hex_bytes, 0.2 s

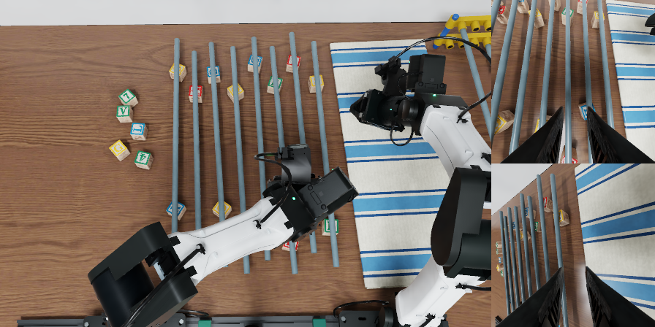R 248 821 435, -40 80 45, 89 46 -2, 31. L 95 815 269, 5 80 60, 100 -9 4, 31. Camera 925, 0 94 35, 100 0 0

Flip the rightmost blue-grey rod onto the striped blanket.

8027E188A81A7B1821B007C38B58718087C480AB02
